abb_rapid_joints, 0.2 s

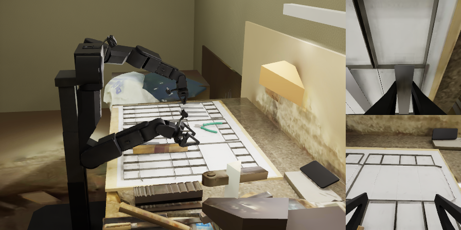R joints 2 5 -3 -113 -4 0 43, 442 -240 108, 93 -3 -37, -2 -100 2, 100. L joints 70 -47 -104 32 -82 17 54, 524 540 18, 13 2 -99, 2 100 2, 21. Camera 129 -1758 781, 13 93 -34, 99 -14 0
T_ROB_R: MoveAbsJ [1.7,5.1,-2.7,-113.1,-4.4,-0.3,43.0], vmax, fine, tool0;
T_ROB_R: g_MoveTo 99.5;
T_ROB_L: MoveAbsJ [69.8,-47.2,-104.3,31.6,-81.5,16.8,54.3], vmax, fine, tool0;
T_ROB_L: g_MoveTo 20.7;

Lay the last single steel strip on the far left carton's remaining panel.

T_ROB_R: g_MoveTo 99.4;
T_ROB_L: MoveAbsJ [69.2,-46.6,-103.7,30.9,-80.4,17.1,53.8], vmax, fine, tool0;
T_ROB_L: g_MoveTo 0.0;
